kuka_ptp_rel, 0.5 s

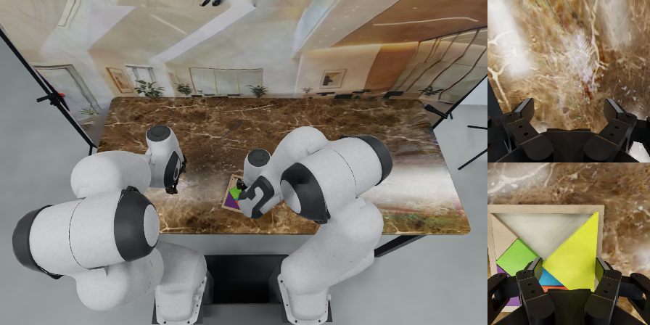R joints 21 7 6 -163 -11 172 7, 325 -46 39, 5 1 -100, -26 -97 -3, 64. L joints -13 -17 18 -166 11 150 -124, 340 243 123, 0 0 -100, 97 -26 0, 85. Camera -139 9 1144, 48 -1 -88, -1 -100 1

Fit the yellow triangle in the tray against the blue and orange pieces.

R: PTP_REL {A1 1.70, A2 1.91, A3 -2.10, A4 0.09, A5 -2.60, A6 1.81, A7 2.24}
R: GRIP(23.7)
